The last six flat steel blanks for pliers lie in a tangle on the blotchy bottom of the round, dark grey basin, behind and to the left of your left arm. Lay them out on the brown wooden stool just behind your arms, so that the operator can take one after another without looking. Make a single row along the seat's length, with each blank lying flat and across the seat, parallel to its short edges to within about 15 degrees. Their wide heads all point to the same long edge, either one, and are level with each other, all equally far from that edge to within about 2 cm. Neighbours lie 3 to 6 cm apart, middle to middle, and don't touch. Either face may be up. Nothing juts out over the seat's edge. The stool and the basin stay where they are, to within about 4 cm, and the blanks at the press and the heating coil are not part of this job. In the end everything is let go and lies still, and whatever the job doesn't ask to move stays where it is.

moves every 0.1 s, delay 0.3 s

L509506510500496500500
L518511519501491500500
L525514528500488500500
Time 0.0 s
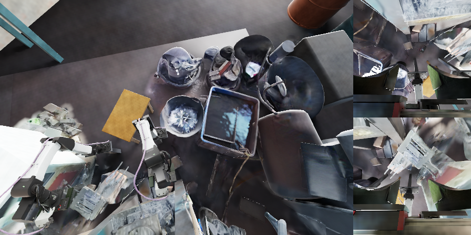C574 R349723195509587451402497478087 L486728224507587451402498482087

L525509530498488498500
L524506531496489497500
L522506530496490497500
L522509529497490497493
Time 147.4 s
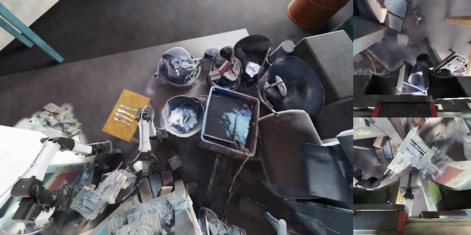C574 R349723195509587451402497478087 L463787246487598486435502576050

L531492521502493504500
L529492525501493504500
L527493527501494504500
L525493529501493504500
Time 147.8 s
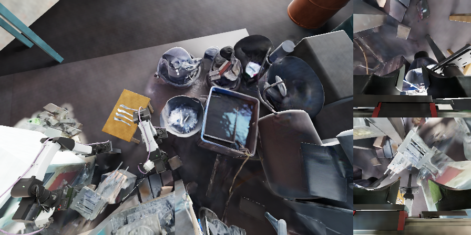C574 R349723195509587451402497478087 L476788250489599487427501568050

L521493532501493504500
L519493534501493504500
L517493534501493505500
L514493536500493505500
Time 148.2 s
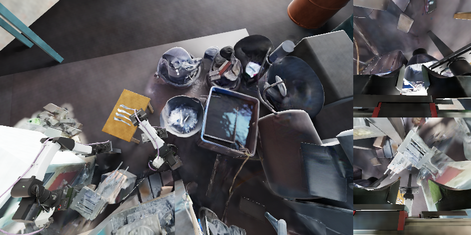C574 R349723195509587451402497478087 L489788258491599486418501558050

L512494537500493505500
L509494537500493504500
L507495537499493505500
L507495538499493504500
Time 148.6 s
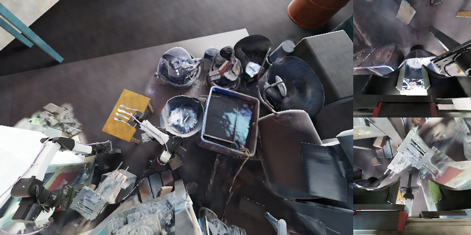C574 R349723195509587451402497478087 L498788269493599486411500546050

L507495537499493504500
L506496536499493504500
L507497537499492504500
L507498537499492503500
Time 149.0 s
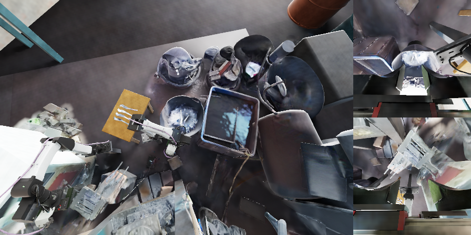C574 R349723195509587451402497478087 L505789283495599486406500534050

L509499537499492502500
L511500537499492501500
L514501537499491500500
L516503538500491499500
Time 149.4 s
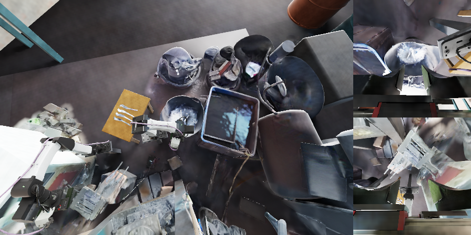C574 R349723195509587451402497478087 L508790296493599485403497522050

L517504538500491498500
L517505538501490498500
L517507539501490498500
L518509540501489498500
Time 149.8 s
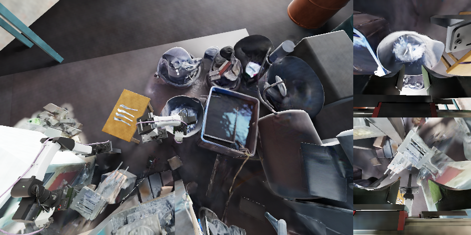C574 R349723195509587451402497478087 L512793308493598483401495510050

L517510539501489498500
L516513539502491499500
L516515538502492499500
L515516537502493499500
